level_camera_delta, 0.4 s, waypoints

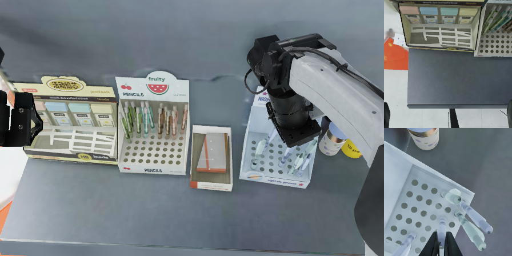R 213 571 362, 36 93 6, 27 -4 -96, 8. L -272 382 265, 1 87 49, 100 -1 -1, 98. Camera 706, 0 83 56, 100 0 0

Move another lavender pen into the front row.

R505472495507501502492 L500500500500500500500
